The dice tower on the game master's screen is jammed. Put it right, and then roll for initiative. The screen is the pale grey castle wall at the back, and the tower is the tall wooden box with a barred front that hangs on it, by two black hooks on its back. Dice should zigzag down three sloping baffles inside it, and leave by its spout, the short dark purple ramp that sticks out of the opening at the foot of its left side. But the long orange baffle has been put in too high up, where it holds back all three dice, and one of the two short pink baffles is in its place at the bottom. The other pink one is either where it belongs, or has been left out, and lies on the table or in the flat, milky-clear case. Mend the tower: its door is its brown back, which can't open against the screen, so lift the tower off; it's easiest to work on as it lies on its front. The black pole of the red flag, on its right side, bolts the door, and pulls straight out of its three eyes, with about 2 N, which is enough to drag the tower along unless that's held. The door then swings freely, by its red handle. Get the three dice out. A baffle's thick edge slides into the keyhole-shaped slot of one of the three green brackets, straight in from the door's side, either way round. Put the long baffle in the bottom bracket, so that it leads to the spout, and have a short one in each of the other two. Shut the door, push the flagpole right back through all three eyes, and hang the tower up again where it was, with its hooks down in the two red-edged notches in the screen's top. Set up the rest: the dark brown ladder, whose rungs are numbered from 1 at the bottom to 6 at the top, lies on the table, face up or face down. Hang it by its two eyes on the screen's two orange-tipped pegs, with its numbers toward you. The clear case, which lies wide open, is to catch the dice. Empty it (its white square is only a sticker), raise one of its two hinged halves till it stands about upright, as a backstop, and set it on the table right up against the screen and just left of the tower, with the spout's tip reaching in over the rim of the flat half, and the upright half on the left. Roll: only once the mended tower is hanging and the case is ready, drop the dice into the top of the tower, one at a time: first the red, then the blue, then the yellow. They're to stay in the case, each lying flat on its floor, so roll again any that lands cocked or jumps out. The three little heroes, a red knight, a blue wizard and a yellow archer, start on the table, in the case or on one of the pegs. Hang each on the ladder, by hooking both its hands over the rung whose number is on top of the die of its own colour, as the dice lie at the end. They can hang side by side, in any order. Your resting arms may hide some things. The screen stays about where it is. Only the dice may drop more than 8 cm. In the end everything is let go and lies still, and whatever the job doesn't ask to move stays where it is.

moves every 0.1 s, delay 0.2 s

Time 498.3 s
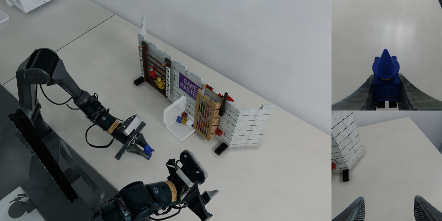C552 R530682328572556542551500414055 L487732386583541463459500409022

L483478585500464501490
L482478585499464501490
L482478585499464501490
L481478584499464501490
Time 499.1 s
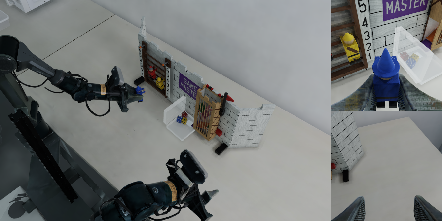C552 R530682328572556542551500414055 L477716441584541535539500408022

L491482560499476500490
L498487550500482500490
L506495534500490501490
L511502522500496502490
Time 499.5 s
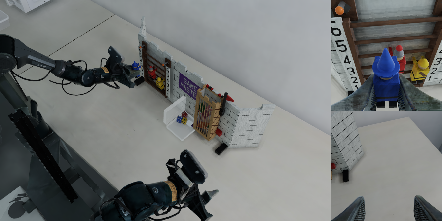C552 R530682328572556542551500414055 L475709462570540559565499424022

L508504511
L505504504
L501503501
hold
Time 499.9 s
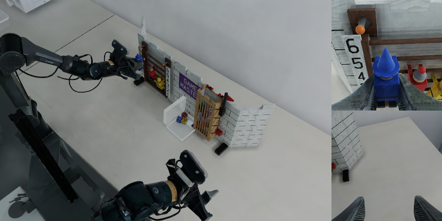C552 R530682328572556542551500414055 L477709468567540562568499427022

hold
hold
hold
hold
hold
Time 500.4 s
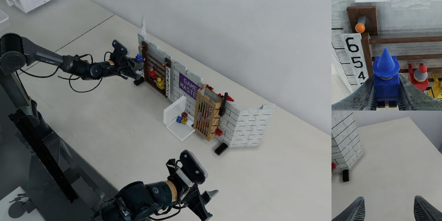C552 R530682328572556542551500414055 L477709468567541562568500426022

hold
hold
L505500502499499500490
L509500504499498500490
L507500503
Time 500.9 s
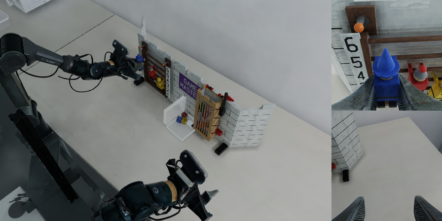C552 R530682328572556542551500414055 L478709468567541561567500426022

L503502501
hold
hold
hold
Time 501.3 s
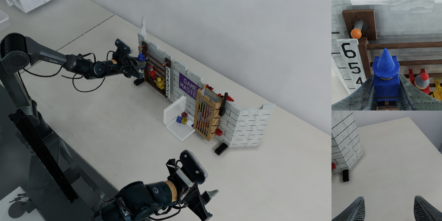C552 R530682328572556542551500414055 L479710469566542562569500427022

hold
L502499503
L503498505
L505498507
L506499507
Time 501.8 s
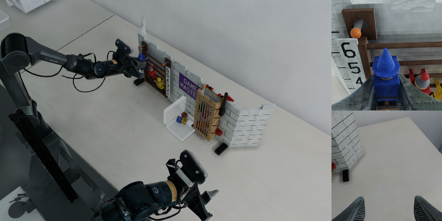C552 R530682328572556542551500414055 L480709470566541563569499428022

L505503507
L504506506
L502509504
L501510502
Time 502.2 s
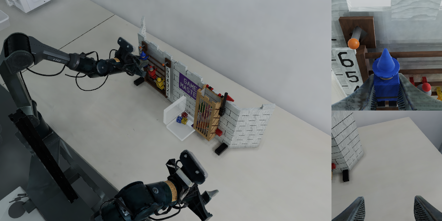C552 R530682328572556542551500414055 L482710472566542563569499428022

L500507502
L499503502
L498501502
L497500503
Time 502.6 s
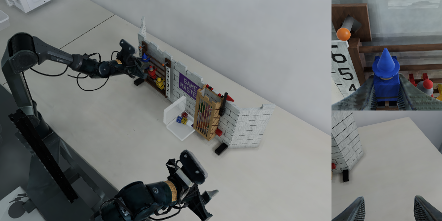C552 R530682328572556542551500414055 L483713471567543561568499427022

L497500503
L497500503
L497501502
L498501501
L498501500
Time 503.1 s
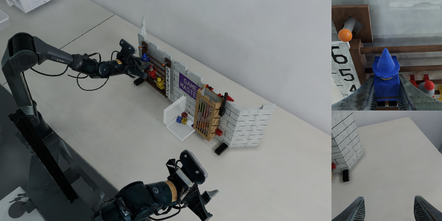C552 R530682328572556542551500414055 L482712472566542562569499427022

hold
hold
hold
hold
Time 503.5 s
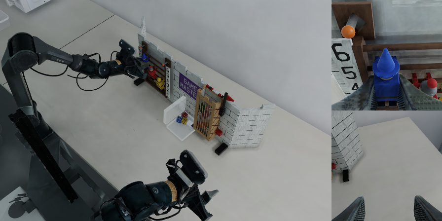C552 R530682328572556542551500414055 L482713472566542562569500427022

hold
L500499500500499500514
L500499500500499500512
L500499500500500500510
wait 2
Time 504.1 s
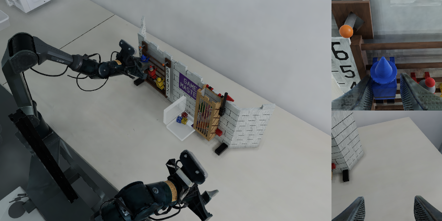C552 R530682328572556542551500414055 L482713472566542562569500427032

hold
L494496494
L488492487
L478485474
L472480465
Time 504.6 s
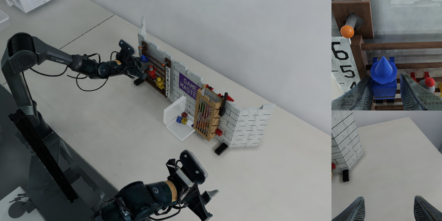C552 R530682328572556542551500414055 L481712471566542562569499428032

L476475450502502498500
L480473441503503497500
L482479443502503498500
L481485449500503500500
